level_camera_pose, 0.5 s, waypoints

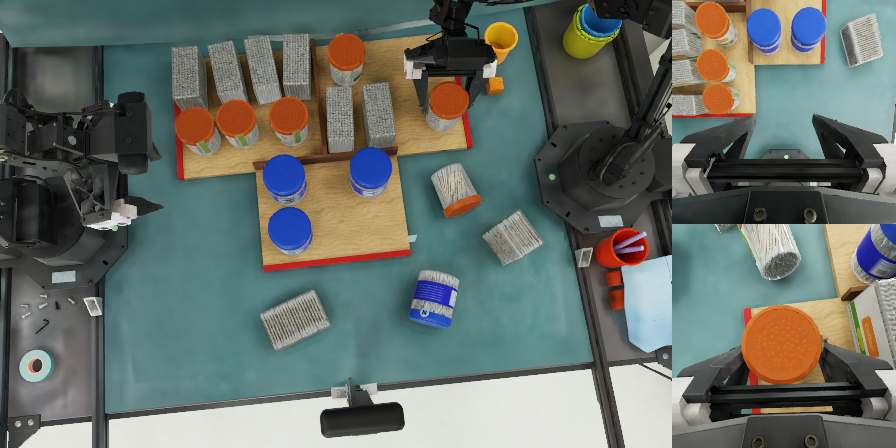R 185 879 409, 0 77 -64, -100 -1 -2, 66. L -258 684 211, 40 92 4, 10 -1 -99, 66. Camera 930, -1 98 21, 100 1 0
R546720352500577436400499498066 L436671303540592504510499401066

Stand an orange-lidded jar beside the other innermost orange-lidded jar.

R547720352501577436400499498038 L436671303540592504510499401067
